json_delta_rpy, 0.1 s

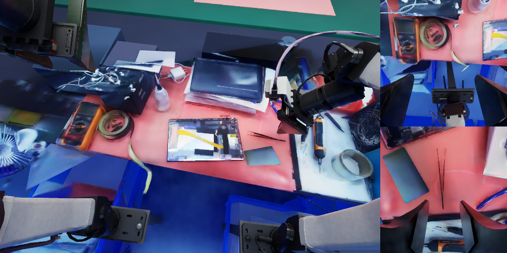R 308 -235 94, 8 49 -87, 98 -18 -1, 44. L 273 270 313, 47 -1 -88, -3 -100 0, 87. Camera 34 7 542, 47 5 -88, 10 -99 -1

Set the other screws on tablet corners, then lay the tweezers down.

{"right": {"grip": 0.50}}
